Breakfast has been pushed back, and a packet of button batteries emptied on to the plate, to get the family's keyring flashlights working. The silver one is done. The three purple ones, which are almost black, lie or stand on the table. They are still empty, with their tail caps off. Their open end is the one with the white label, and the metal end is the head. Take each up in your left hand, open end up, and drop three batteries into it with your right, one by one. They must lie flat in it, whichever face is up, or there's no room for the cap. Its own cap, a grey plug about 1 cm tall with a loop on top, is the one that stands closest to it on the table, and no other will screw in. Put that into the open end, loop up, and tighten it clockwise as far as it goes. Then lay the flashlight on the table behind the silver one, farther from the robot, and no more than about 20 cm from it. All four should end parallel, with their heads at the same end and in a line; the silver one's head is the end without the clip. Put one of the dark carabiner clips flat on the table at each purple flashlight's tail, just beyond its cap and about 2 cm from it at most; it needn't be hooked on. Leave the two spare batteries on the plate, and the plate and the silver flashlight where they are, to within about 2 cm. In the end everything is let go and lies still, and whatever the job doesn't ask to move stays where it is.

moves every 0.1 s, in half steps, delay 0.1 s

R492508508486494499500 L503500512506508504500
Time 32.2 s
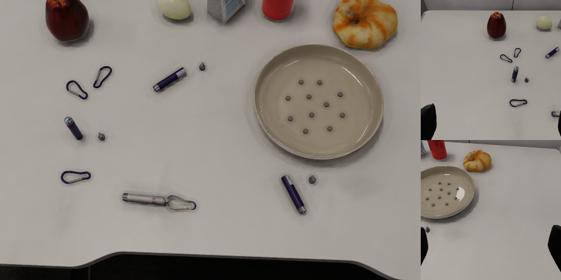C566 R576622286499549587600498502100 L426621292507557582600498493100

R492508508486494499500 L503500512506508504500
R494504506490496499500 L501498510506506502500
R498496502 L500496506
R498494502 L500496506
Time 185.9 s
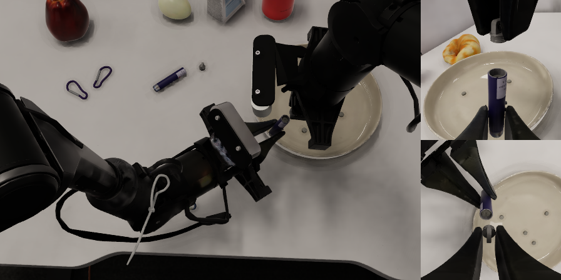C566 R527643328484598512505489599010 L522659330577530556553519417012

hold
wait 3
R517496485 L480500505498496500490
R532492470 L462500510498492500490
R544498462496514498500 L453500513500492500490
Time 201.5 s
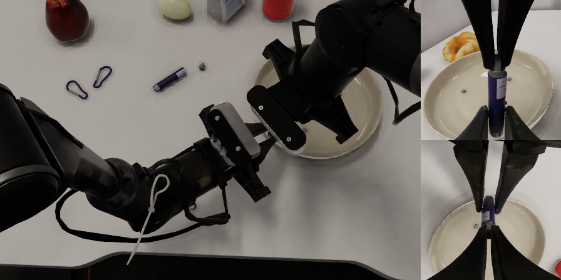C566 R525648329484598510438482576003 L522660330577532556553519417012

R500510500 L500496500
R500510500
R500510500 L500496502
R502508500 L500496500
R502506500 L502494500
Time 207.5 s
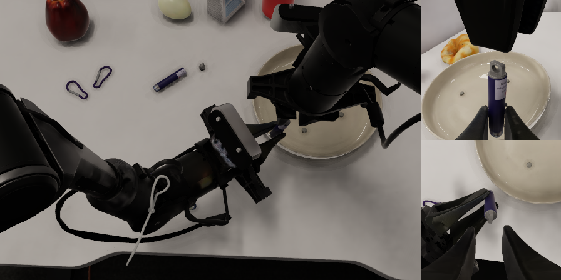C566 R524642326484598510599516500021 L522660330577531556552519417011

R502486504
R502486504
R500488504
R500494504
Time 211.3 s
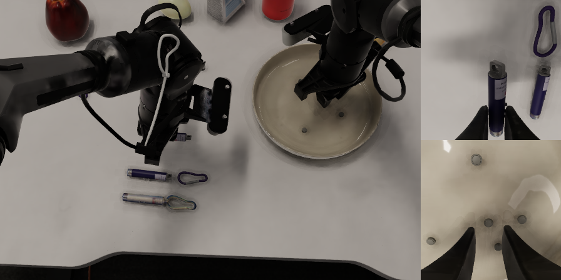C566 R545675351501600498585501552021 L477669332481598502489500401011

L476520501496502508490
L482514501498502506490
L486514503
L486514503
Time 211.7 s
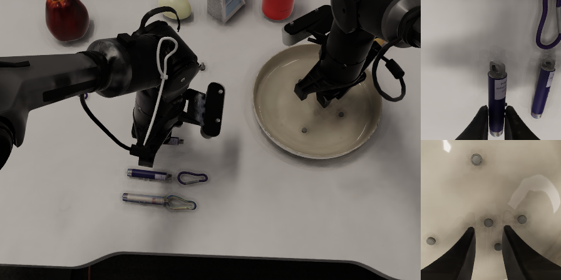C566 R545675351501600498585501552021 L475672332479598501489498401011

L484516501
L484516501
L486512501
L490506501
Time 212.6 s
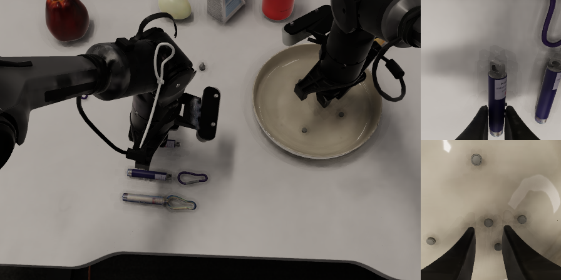C566 R545675351501600498585501552021 L473675332479598501488499401011

L496502500
hold
hold
hold
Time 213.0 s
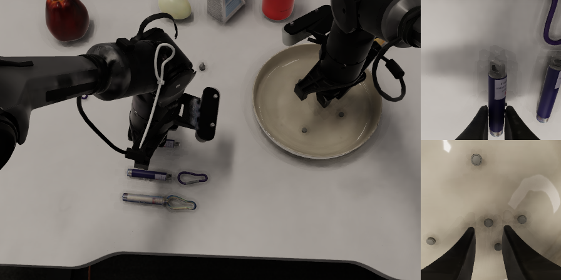C566 R545675351501600498585501552021 L473675332478598501488499401011

hold
L496516500
L494532500
L496538500
L500534502
L502520502
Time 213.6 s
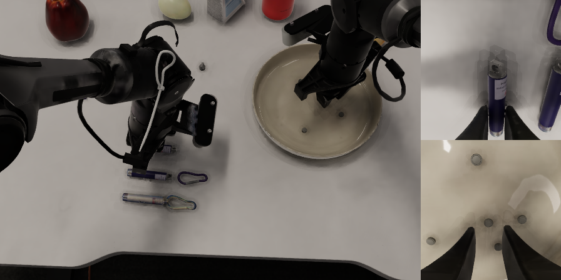C566 R545675351501600498585501552021 L472680332477597501487497401011

L502508502
L502508502500498500514
L502508500500498500513
L502508500500498498510
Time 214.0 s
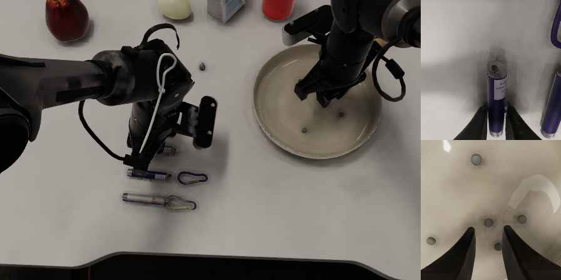C566 R545675351501600498585501552021 L471680332477597500487497401022

L502506502
L502506502
L502506502
L500484506
L499462510
L489450525502484498500
L486438537504470494500
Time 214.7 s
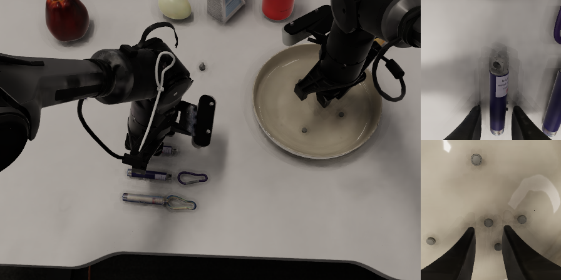C566 R545675351501600498585501552021 L471679334477597501489498401023

L482446541504458492500
L480460541504452492500
L480474539504452492505
L480482539504452492505
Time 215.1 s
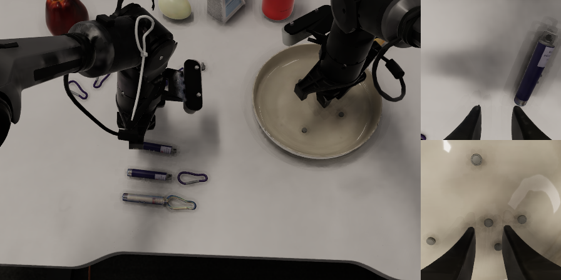C566 R545675351501600498585501552021 L467673341481598499512501401025

L480488539504450492500
L480490537502450492500
L482490537502450492500
L482490539502452492500
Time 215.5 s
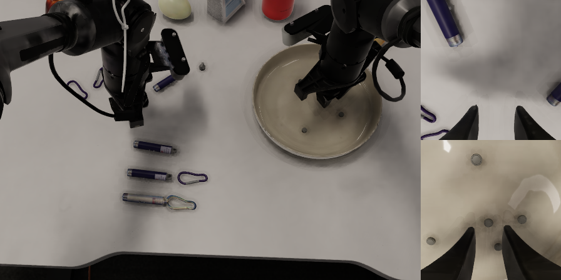C566 R545675351501600498585501552021 L464673347485599498534503406027

L482490539502452492500
L480490541501450490500
L480490541501450490506
L480490541501450490506
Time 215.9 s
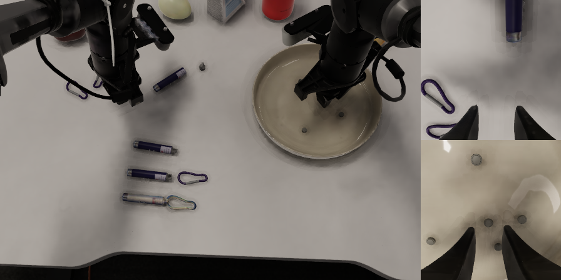C566 R545675351501600498585501552021 L459673356490599497560503420030

L480490543501452490505
L482490541503454490500
L490490529502466492500
L491492525500472494500
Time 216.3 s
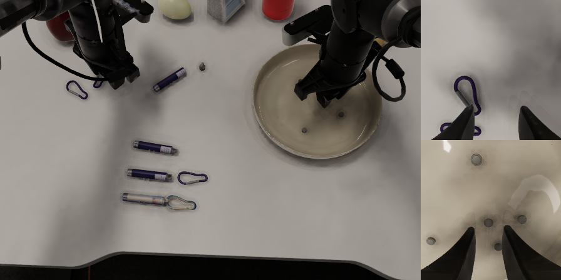C566 R545675351501600498585501552021 L455674362495600497578502437035

L493492524500478494500
L493494522500480494500
L493492520500482494500
L497492516500484496500
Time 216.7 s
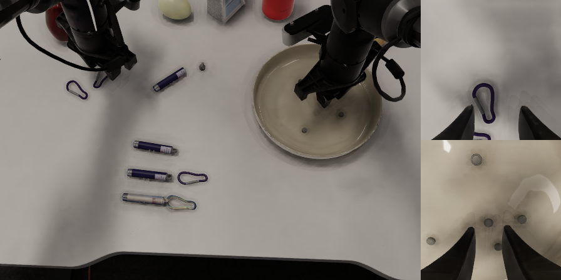C566 R545675351501600498585501552021 L453675366497600497584501446035

L499492512500490496500
L499494512500494498500
L499496512
L501496512
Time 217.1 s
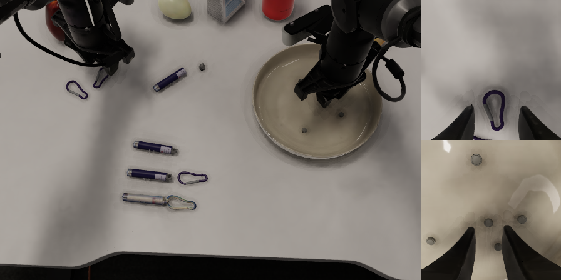C566 R545675351501600498585501552021 L452676369498600498586501449035

L500494506
L502490502
L504488500
L506488500
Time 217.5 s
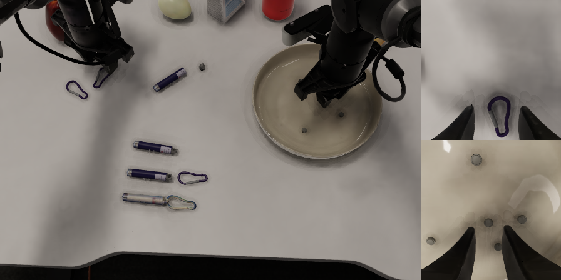C566 R545675351501600498585501552021 L452677369498600498586501450035

L506488500
L504490500
L504492500
L502494500
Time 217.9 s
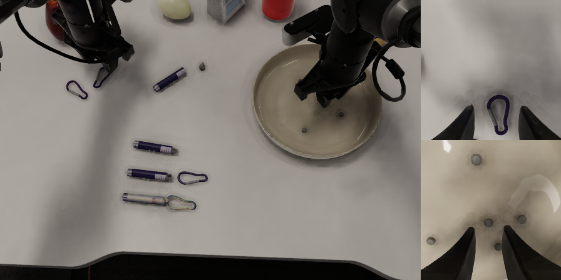C566 R545675351501600498585501552021 L452676369498600497586500450035

L502494500
L502496500
L502496500
hold
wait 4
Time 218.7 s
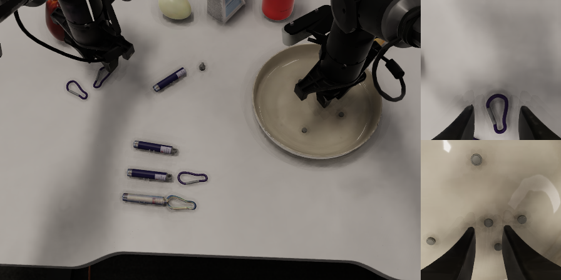C566 R545675351501600498585501552021 L452675369499600497587500450035

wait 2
L498508498
L498514494
L498518492
L498518492
L498526498
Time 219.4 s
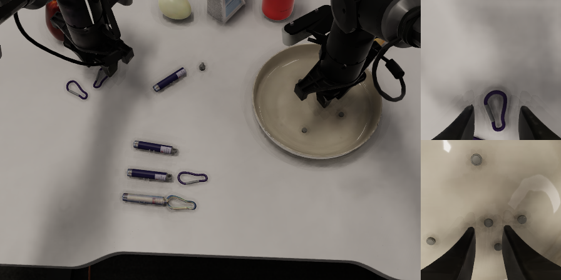C566 R545675351501600498585501552021 L451677367498600495587499450035

L498534500
L500538498
L500540496
L498534498
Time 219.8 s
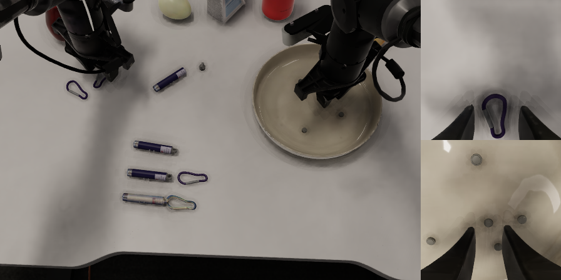C566 R545675351501600498585501552021 L451679367499600497586500450035

L498526498
L500518500500500500465
L500518500500500500465
L500518498500500500479
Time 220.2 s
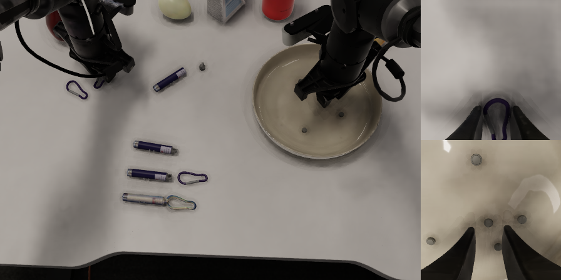C566 R545675351501600498585501552021 L451681367499600497586500450020

L500518498498500500480
L500518498498500500480
L498516498498500500480
L502494494
L506470492
L525452475498514500490
L542434458498528500490
L557442447498540500490
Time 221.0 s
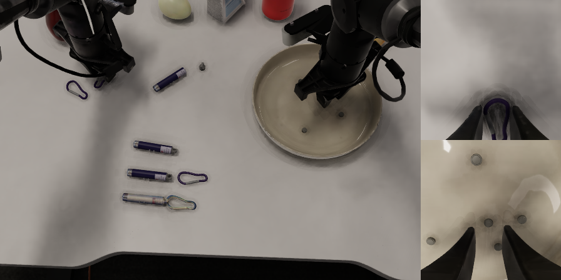C566 R545675351501600498585501552021 L454677365499600497584500446020

L563462442496548500490
L559478443496550502490
L557484443496550502490
L555484445498550500490
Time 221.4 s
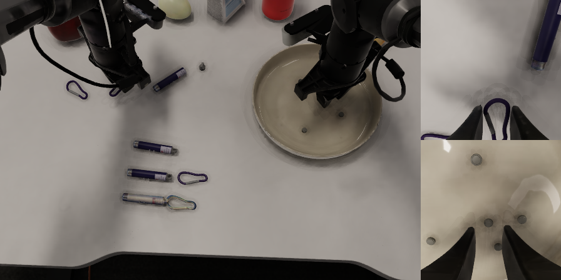C566 R545675351501600498585501552021 L463674357498600496570498428020

L555484449500552500490
L555484451502552500490
L556484453502552500490
L556484455504552498490
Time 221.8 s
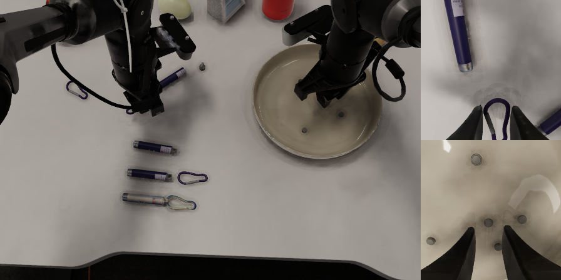C566 R545675351501600498585501552021 L473674347497600493544496410020

L556484457504552498490
L556484457504552498490
L556484457504552498490
L556486455506552498490
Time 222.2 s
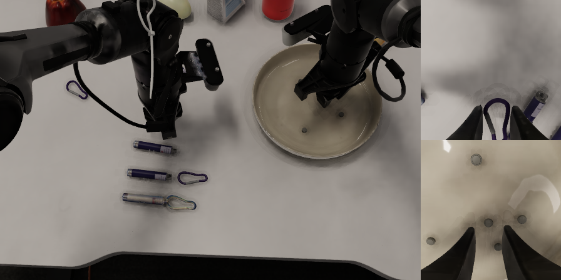C566 R545675351501600498585501552021 L482674339497600494518495402020

L552486457506548498490
L536486470506536498490
L531490478506528498490
L525492483504522498490
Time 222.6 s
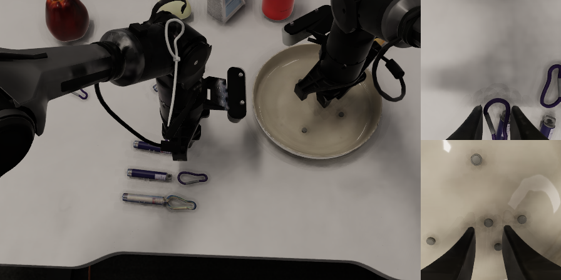C566 R545675351501600498585501552021 L489674333497600495497495400020

L525494483504520498490
L523496485504518500490
L519496487504516500490
L512496491504512500490
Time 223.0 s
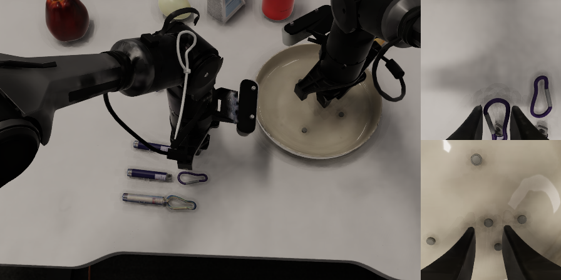C566 R545675351501600498585501552021 L492674330498600497488496401020

L508500494502508500490
L508504494
L510506493
L510508491
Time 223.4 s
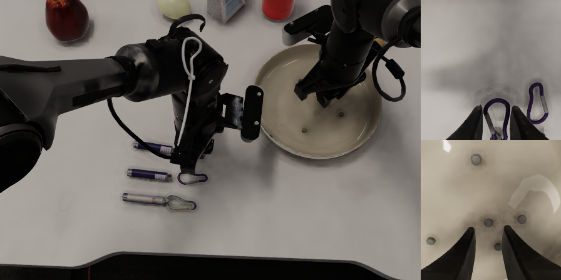C566 R545675351501600498585501552021 L494675329498600497486497401020

L506506494
L502502496
hold
hold
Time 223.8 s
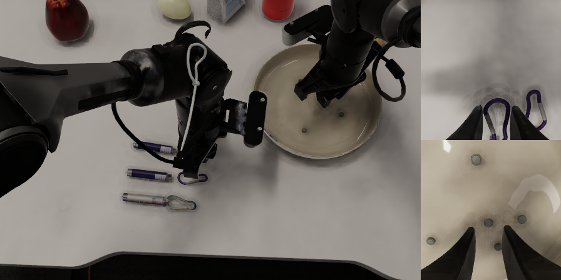C566 R545675351501600498585501552021 L494676328498600497485497401020

hold
hold
hold
hold
hold
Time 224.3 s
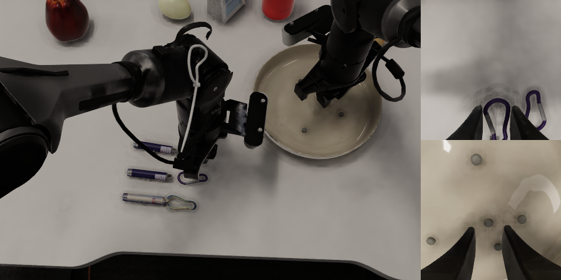C566 R545675351501600498585501552021 L494676328498600498484497401020

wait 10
L496514502
L492532502
L490538503
L490540503
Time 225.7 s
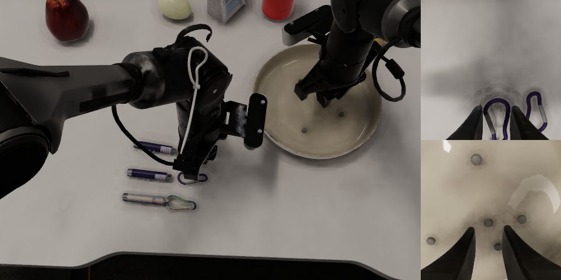C566 R545675351501600498585501552021 L494678328498600498484498401020

L492528502
L494518502
L494512502500500502514
L492510502500500502510
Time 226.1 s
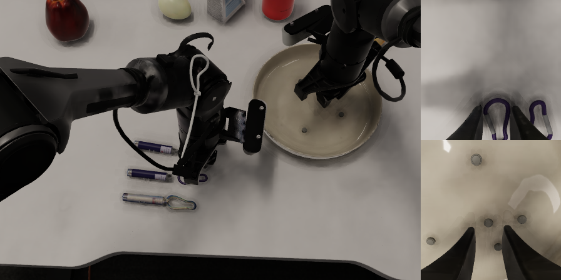C566 R545675351501600498585501552021 L494681328498600498484498401022

L492510502500500502508
L492510500
L494508500
L494508500
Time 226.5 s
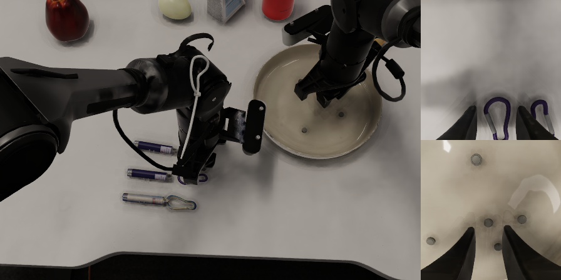C566 R545675351501600498585501552021 L494681328498600499484498401030

L494486502
L492466504
L485448523500486502500
L480434541502474504500
L479442557504462504500
L475458563504456506500
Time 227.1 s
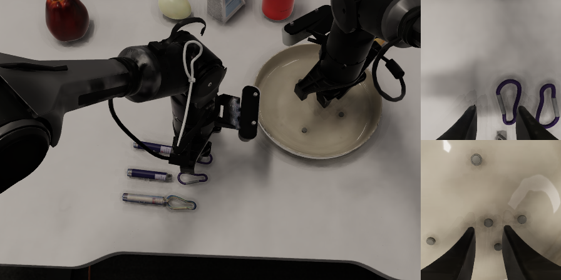C566 R545675351501600498585501552021 L491676334496600499495499400030

L475474561506454506500
L473486560504454508500
L473492558504454508500
L473492558506454508500
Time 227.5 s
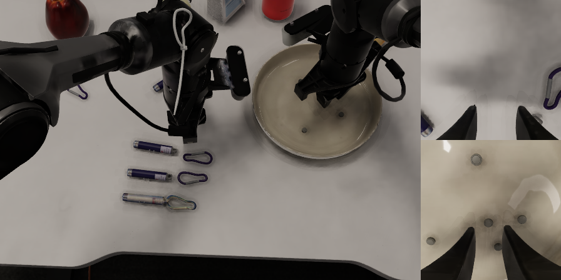C566 R545675351501600498585501552021 L487674343493600501517502401030

L473492560506454506500
L475490555508456506500
L482490539504468504500
L486488533504472504500
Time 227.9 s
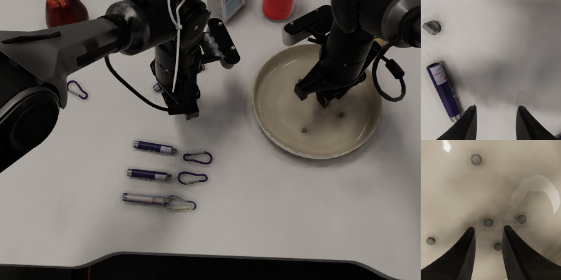C566 R545675351501600498585501552021 L482675353489599503542508409030

L488488531504476502500
L488488529504476502500
L489488525504480502500
L493488518504486502500
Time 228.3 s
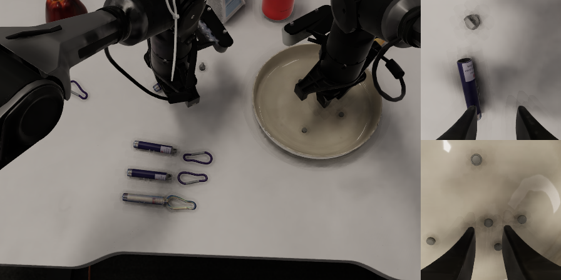C566 R545675351501600498585501552021 L481675357488599504551510415030

L495488514502488502500
L497488514502488502500
L495488516502486502500
L493486518504486502500
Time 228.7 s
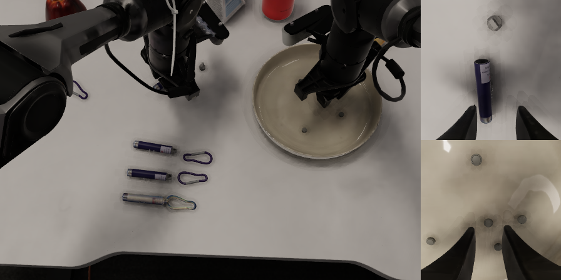C566 R545675351501600498585501552021 L479676360487599505557512419030

L495486516504488502500
L497486510502492502500
L500486504
L500486502
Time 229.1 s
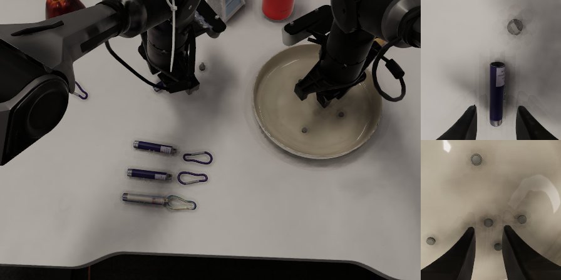C566 R545675351501600498585501552021 L478676362485599505560513421030

L502486502
L502486502
L502488500
L500492500
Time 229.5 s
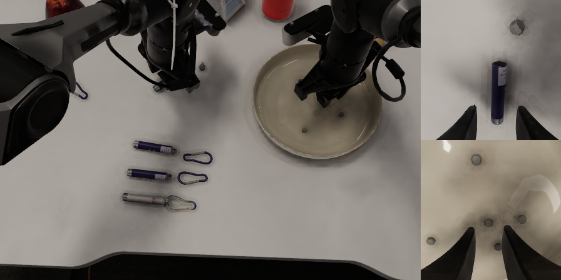C566 R545675351501600498585501552021 L478675362485599505561513422030

L500494500
L502496500
L502496502
L502496502
hold
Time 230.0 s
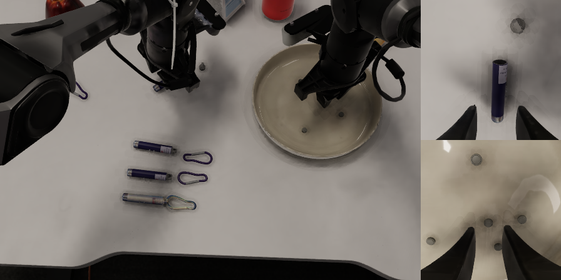C566 R545675351501600498585501552021 L478674362485599505561513422030

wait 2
L498512500496502500500
L496526500490504501500
R500520500 L496536500488504503500
R500538500 L496546496488504503500
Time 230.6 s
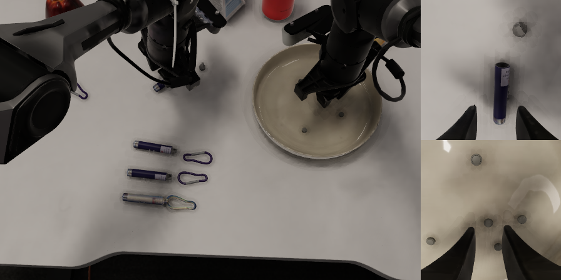C566 R545675351501600498585501552021 L478676363484599504560513421030

R500544500 L498544492492502500500
R502540498 L500536492494502500500
R502524500 L502526496
R500514500 L502522496
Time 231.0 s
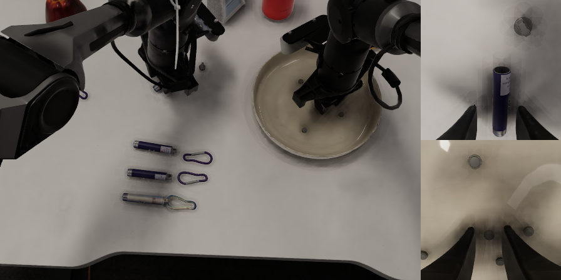C566 R546680350501600497585501552021 L477680362483598501560511421030

R500512500500500500478 L502518496498502498470
R500512500500500500478 L502516496498502498470
R500512498500500500490 L502516496498502498484
R498512496498500500494 L502516496498502498489
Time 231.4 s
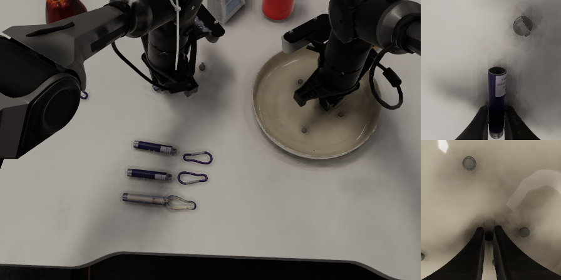C566 R546680351501600498586500552007 L477680362483598500560511421011

R498512496498500500494 L502514496498500498489
R498512496498500500494 L502514496498500498489
R496490494 L502488498502500496490
R496468492 L502464498506500496490
